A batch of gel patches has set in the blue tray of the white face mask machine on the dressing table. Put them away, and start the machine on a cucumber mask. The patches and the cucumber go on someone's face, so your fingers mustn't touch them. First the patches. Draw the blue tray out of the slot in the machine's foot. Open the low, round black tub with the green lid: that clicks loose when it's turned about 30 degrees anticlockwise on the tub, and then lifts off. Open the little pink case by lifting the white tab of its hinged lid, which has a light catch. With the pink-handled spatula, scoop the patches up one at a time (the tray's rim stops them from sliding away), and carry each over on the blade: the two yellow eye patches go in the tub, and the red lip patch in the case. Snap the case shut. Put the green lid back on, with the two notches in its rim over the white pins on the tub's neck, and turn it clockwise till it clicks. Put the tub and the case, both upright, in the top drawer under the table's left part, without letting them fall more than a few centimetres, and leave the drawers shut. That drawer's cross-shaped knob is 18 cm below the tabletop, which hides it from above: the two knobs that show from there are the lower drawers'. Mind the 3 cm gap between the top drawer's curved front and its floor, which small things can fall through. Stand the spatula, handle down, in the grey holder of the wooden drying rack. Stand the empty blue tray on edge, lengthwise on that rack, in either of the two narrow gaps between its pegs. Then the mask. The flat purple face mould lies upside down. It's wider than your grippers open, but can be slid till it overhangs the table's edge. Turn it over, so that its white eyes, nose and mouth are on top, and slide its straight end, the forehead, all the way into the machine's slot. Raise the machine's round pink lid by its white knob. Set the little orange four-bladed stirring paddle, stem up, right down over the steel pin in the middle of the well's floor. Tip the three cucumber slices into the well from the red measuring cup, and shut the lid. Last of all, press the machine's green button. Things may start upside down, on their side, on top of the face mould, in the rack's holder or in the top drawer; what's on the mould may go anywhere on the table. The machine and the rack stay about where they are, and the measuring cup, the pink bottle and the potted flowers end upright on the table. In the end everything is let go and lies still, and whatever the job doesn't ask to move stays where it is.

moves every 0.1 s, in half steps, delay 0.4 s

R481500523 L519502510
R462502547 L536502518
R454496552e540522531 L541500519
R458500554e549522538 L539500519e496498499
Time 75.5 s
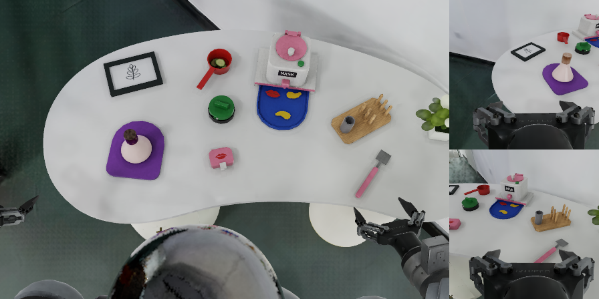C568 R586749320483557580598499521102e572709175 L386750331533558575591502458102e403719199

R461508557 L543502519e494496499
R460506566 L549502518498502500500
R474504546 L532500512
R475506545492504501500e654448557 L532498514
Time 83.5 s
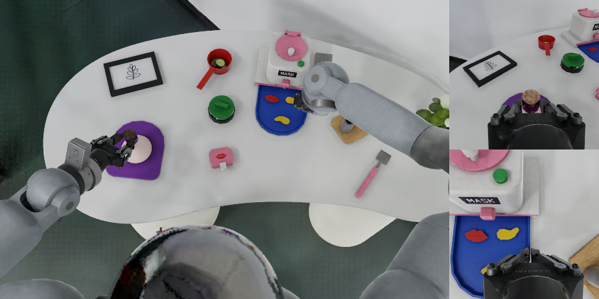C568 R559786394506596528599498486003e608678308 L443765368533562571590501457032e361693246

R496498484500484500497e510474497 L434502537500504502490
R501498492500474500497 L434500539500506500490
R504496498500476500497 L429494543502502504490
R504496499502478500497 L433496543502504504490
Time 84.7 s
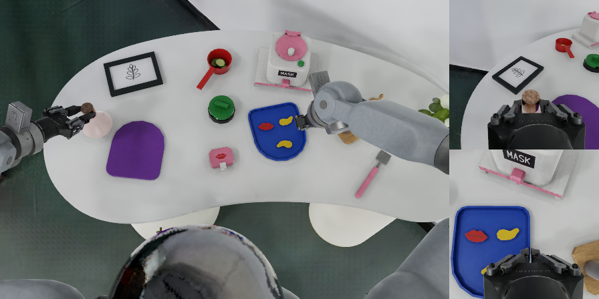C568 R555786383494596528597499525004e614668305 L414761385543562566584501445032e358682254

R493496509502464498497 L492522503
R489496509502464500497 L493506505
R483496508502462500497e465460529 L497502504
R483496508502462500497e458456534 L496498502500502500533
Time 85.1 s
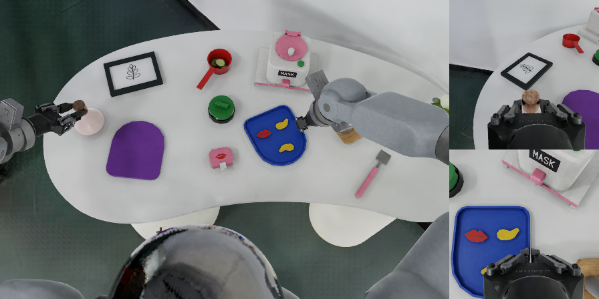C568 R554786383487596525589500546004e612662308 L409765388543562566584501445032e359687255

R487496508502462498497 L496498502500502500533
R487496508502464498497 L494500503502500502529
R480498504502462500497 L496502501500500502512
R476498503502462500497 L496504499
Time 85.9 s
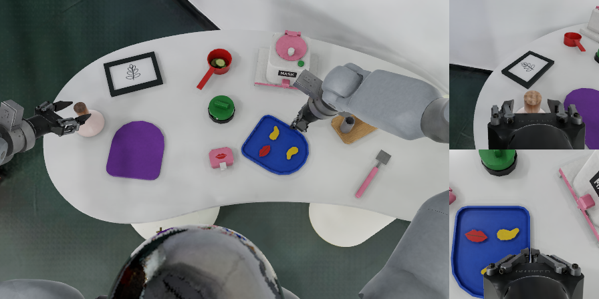C568 R547786383476596515552499585004e601653316 L408767389543561566584501445063e360690255

R473500495500460500497 L478478472
R473500495502462500497 L474468469
R477500495502466500497 L478470469
R487500496500482500497e493508505 L496478466503508490500
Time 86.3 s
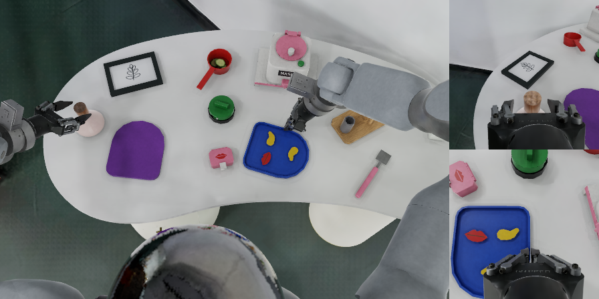C568 R543786381472596509527499596004e595651320 L408766388543561566583501445063e360688255

R494500501e502508500 L512486464505516479500
L529506460503516479500
L544512466504514483500
L551512469504514485500e510550483
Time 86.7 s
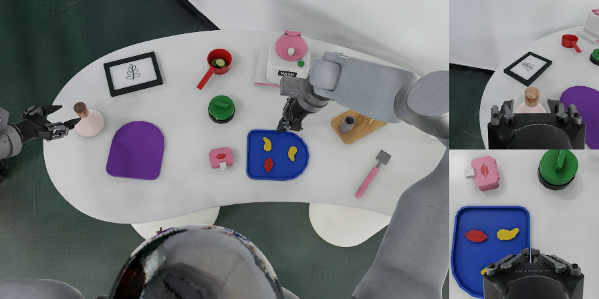C568 R538786380471596502503499600004e590651322 L404760383545560566583500444063e356676252

L551514475504514487500e514556484
L556512479507514489500
L564514478507514489500
L538512485503508494500
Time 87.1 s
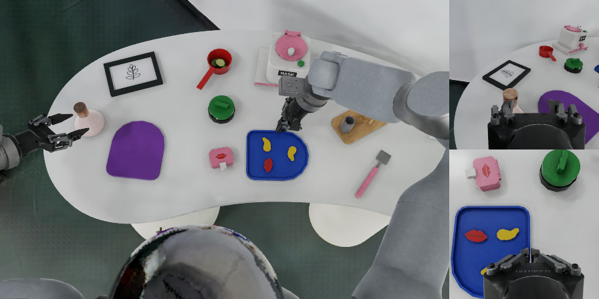C568 R538786380471596502503499600004e590652322 L413760375560551562575491434063e356678250

L539512487501506494500
L551514486503510494500
L568522477505514493500
L541514487503508496500
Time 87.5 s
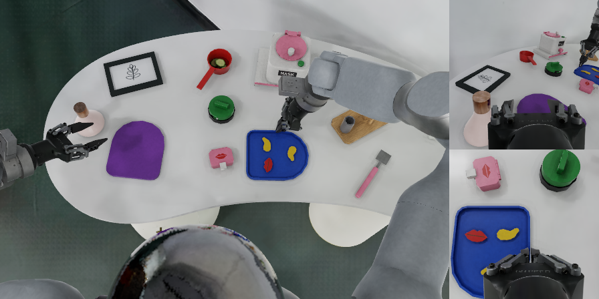C568 R538786380471596502502499600004e590652322 L424763370570543557567487427063e359688248

L539512491501508496500
L551516488504510498500
L568522479505512495500e528552500
L541514487503508496500e520536497
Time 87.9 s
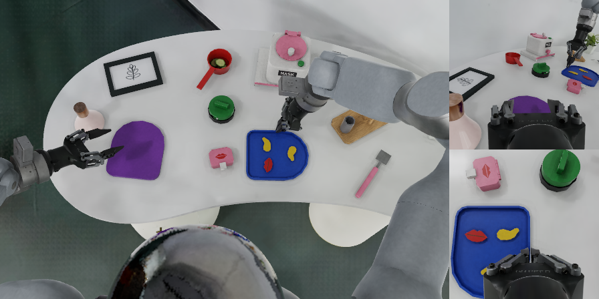C568 R538786380471596502502499600004e590652322 L435766367575539553561486422063e362695248

L541510493503508496500
L548516494506512499500
L570524481504514498500
L539516489502508498500
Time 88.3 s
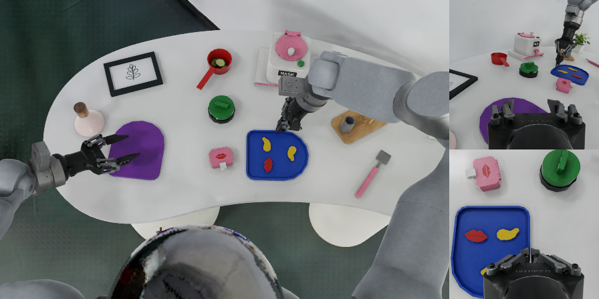C568 R538786380471596502502499600004e590652322 L445770363580536548555486418063e366702249

L537512491504508498500
L549520492506512499500
L570526483506516499500
L539516493502508500500e525530507
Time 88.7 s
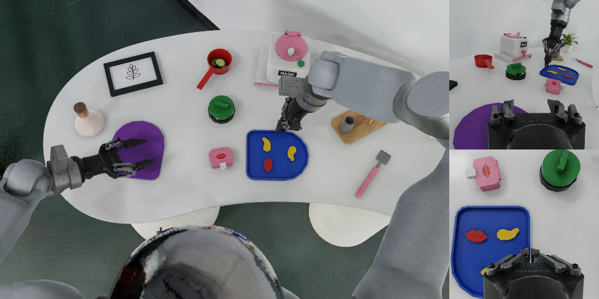C568 R538786380471596502502499600004e590652322 L456772361584533543548488413063e370709251

L536514495504510501500e525530509
L544518494506512503500
L552518493506514501500
L541516493504512501500
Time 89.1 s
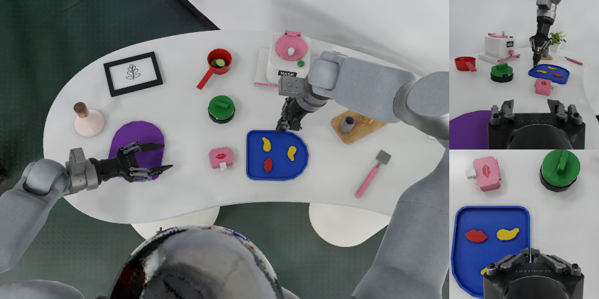C568 R538786380471596502502499600004e590652322 L467776359588531536541490409063e374715254

L520512499502506502500
L518510498502506502500
L518510500504508503500
L520508499504508501500
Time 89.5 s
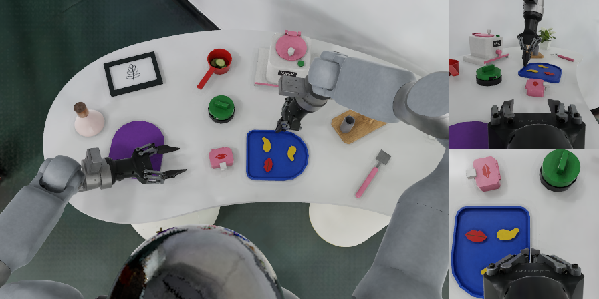C568 R538786380471596502502499600004e590652322 L476779357590530530533494406063e379720257

L514508500504506501500
L510510501502506504500
L510506501502504502500
L508506501502504502500
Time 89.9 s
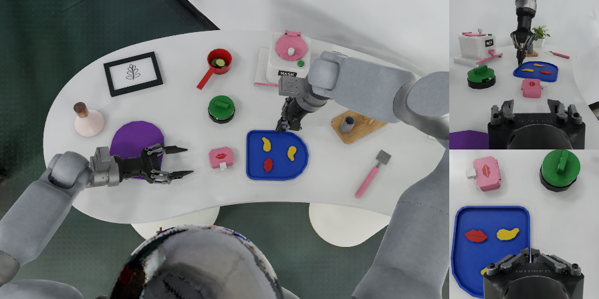C568 R538786380471596502502499600004e590652322 L480780357592531526528497404063e382722260

L508510497502504502500
L508506501502504502500
L506504499
hold
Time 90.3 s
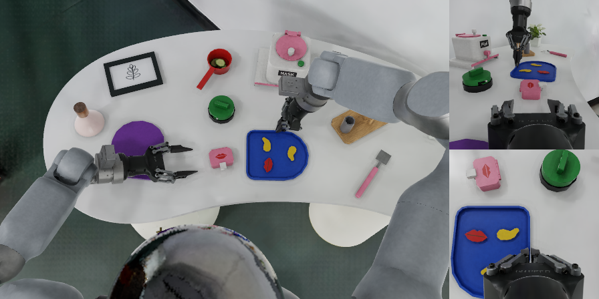C568 R538786380471596502502499600004e590652322 L483781357592532523524499403063e383723263

hold
L498504498
L498504498
hold
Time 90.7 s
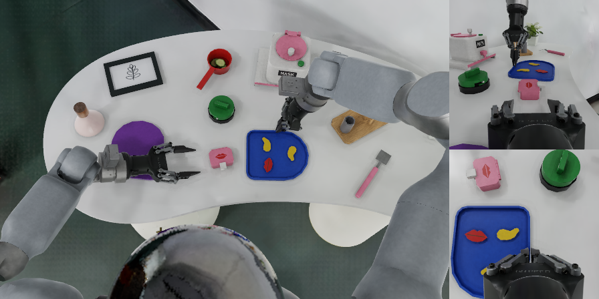C568 R538786380471596502502499600004e590652322 L485782357592532521522500403063e385724264

hold
R500500500500498500517 L523512505
R500502500500498500517 L546520510500502502500
R500500500500500500514 L552516510
R500500498500500500505 L540512511
R495486491501504510500 L525512509
R492472485503508522500 L521508505
R484466472506512530500 L507504505
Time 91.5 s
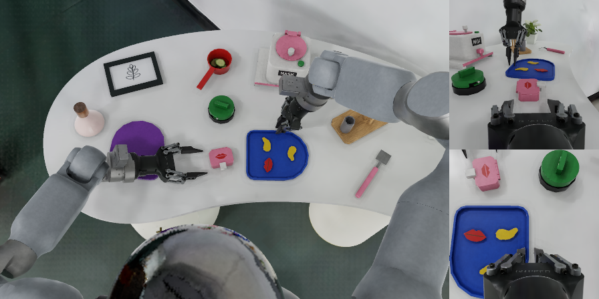C568 R538786381471596502502499600017e591652322 L491784358592533520521501402063e388726266

R475466463506512531500 L501502504
R462476442504510532500 L499500504500500500460
R460484439504512532500e572526445 L501500504500500500460
R472492453503508520500e549524460 L500500502500500500460
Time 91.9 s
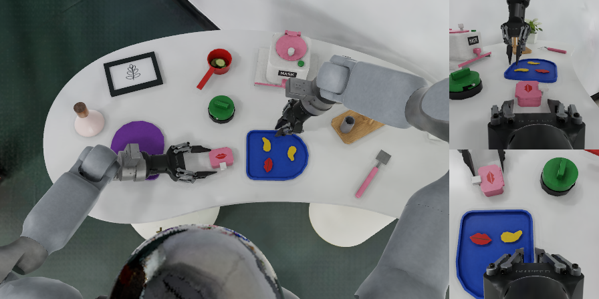C568 R537783378462592505506497600019e597652319 L496786359592533520521501402063e391728268

R470500453503506520480 L502500500500500500460
R456496453505508526480 L500500500500500500460
R467504448501506520489 L500500500500500500460
R463506450501506520500
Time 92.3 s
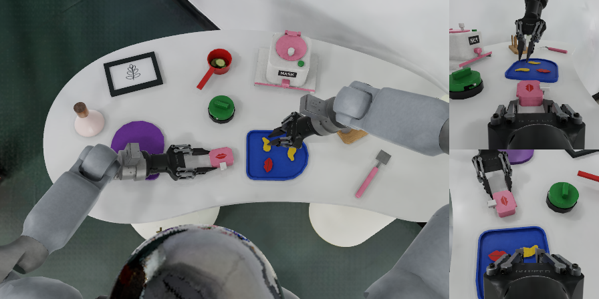C568 R531780368444582512515496599019e610655309 L496786360592533520521501402044e391728268

R456504457505508524500
R464510454503508520500e523542471
R467510466500506518500e515544476
R465502480503508520500
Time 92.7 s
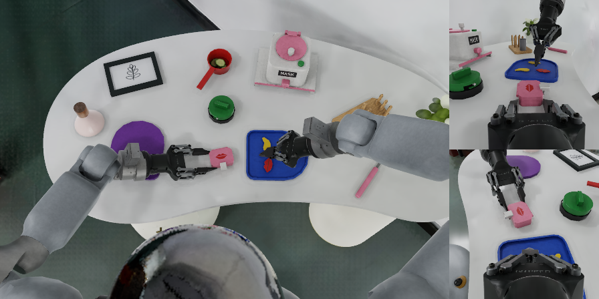C568 R524780360433573517520496598000e616660303 L496786360592533520521501402044e391728268

R471506481502506516500
R478506483502504512500
R485502494503502508500
R486502498501502508500
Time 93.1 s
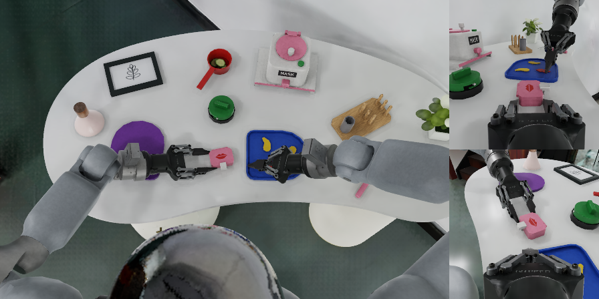C568 R516782353425562522526497597000e620668299 L496786360592533520521501402044e391728268

R484502502501504508500
R484502502501504508500
R486500502501502508500
R486502504503502508500
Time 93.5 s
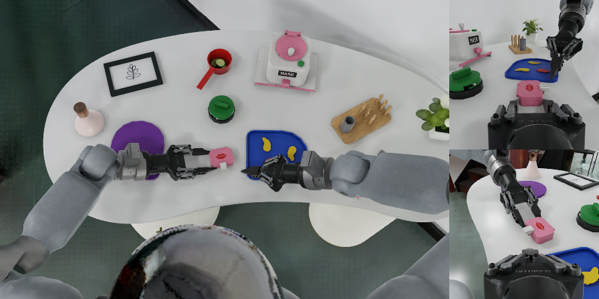C568 R512783349420555525529498596000e620672298 L496786360592533520521501402044e391728268

R486502504503504506500
R486502502501502506500
R490498501
R496500502
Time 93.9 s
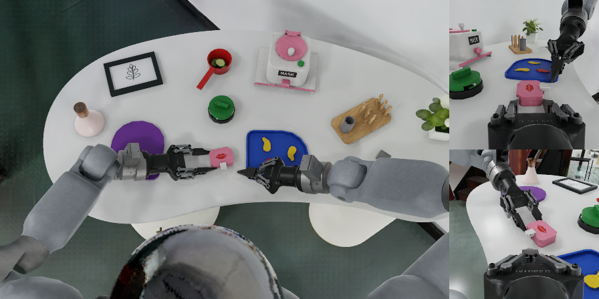C568 R510783349418550527531499595000e619675298 L496786360592533520521501402044e391728268

R496498502
R496496502
R496496502
R496496502
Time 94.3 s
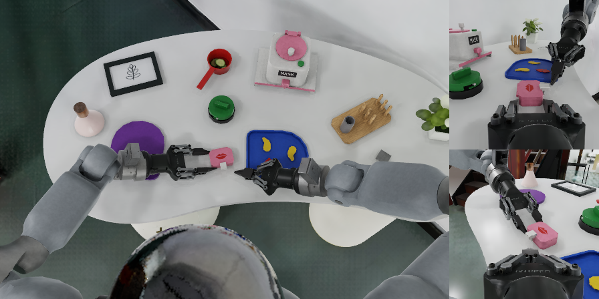C568 R508784349417548529532499595000e618678298 L496786360592533520521501402044e391728268

R496496502
R496496502
R496496502
R496496502
R498498502
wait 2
R485500508
R471504512
R464506515
R467508512
R479496509
R491482505e507500493
R499476504e514494486
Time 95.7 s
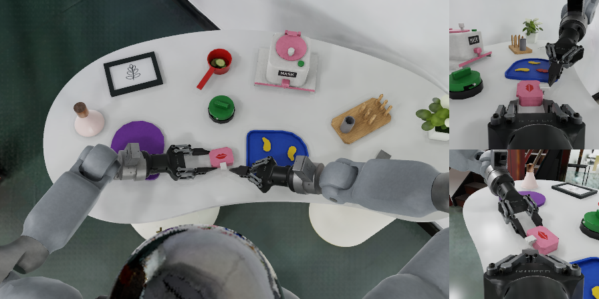C568 R504784351417547528532499595000e616679300 L496786360592533520521501402044e391728268

R501472506
R500462514
R499452522
R496450535
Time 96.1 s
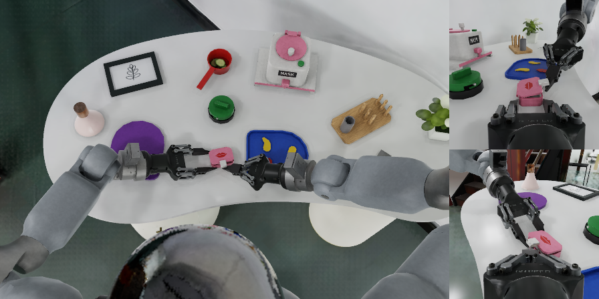C568 R500783352417548528532499595000e615679302 L496786360592533520521501402044e391728268

R495456543
R494468551
R493478555e491506509
R497490537e494510503
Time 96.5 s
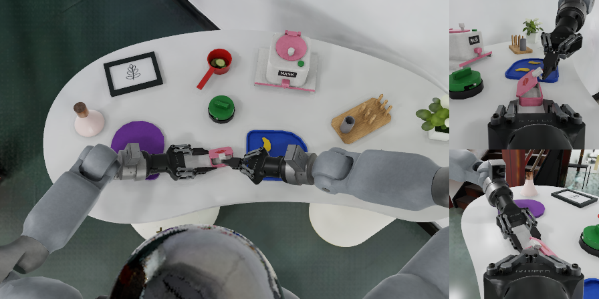C568 R499776355417548528531500595000e616676301 L496786360592533521521501402044e391728268

R502498532
R504504528
R503500526
R511496507
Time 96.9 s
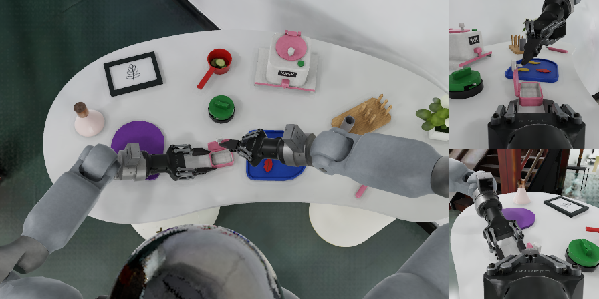C568 R498769364417547528532499595000e615675302 L496786360592533520521501402044e391728268

R517494492
R521492489
R517494490
R513496492
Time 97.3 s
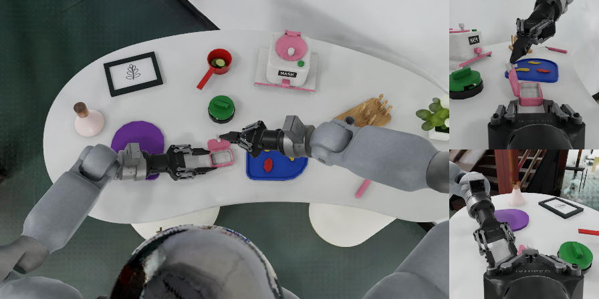C568 R498769368417547528532499595000e614675303 L496786360592533520521501402044e391728268

R513496492
R515498492e514502484
R513498492e514502482
R511496495
